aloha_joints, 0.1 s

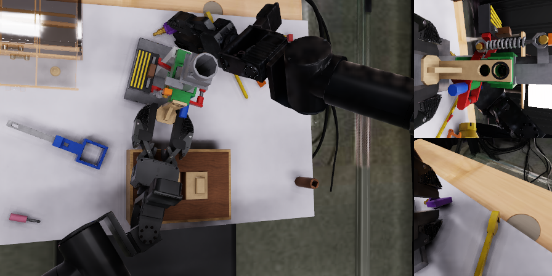R joints 78 -161 -42 -85 150 -5 -5, 562 8 50, 39 49 -78, -63 -48 -62, 18. L joints 9 41 -49 -133 24 12 47, 374 45 119, 94 -23 -25, -24 -97 0, 40. Camera 292 202 876, 4 -30 -95, -1 -95 30
[0.150, 0.711, -0.859, -2.318, 0.419, 0.205, 0.814, 0.48, 1.362, -2.806, -0.731, -1.485, 2.625, -0.094, -0.082, 0.21]

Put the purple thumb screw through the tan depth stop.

[0.150, 0.711, -0.859, -2.318, 0.419, 0.205, 0.814, 0.00, 1.364, -2.806, -0.732, -1.485, 2.629, -0.099, -0.078, 0.00]
